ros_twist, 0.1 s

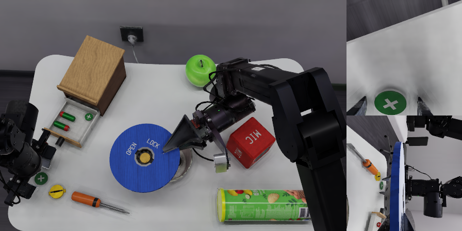R 289 -6 126, -51 85 -15, -4 14 99, 8. L 260 288 13, 0 0 -100, 94 -34 0, 45. Camera 7 0 865, 43 -2 -90, 0 -100 2

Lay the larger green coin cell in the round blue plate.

right_twist: {linear: {x: 0.000, y: 0.000, z: 0.000}, angular: {x: 0.00, y: 0.00, z: 0.00}}
right_gripper: {position: 0.000}
left_twist: {linear: {x: 0.000, y: 0.000, z: 0.000}, angular: {x: 0.00, y: 0.00, z: 0.00}}
left_gripper: {position: 0.043}
